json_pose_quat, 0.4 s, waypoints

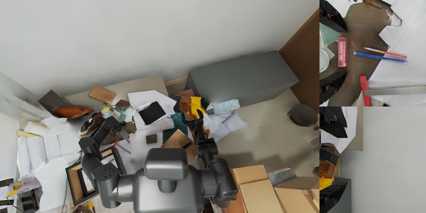R 490 -229 246, 96 15 -24, 16 -99 3, 105. L 435 366 10, 10 10 -99, -70 71 0, 99. Camera 28 21 1394, 41 -2 -91, -6 -100 -1
{"right": {"position": [0.490, -0.229, 0.246], "rotation": [0.039, -0.785, -0.072, -0.614], "gripper": 0.105}, "left": {"position": [0.435, 0.366, 0.010], "rotation": [0.063, -0.380, 0.923, 0.029], "gripper": 0.099}}

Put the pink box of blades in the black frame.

{"left": {"position": [0.434, 0.366, 0.006], "rotation": [0.063, -0.380, 0.923, 0.028], "gripper": 0.063}}
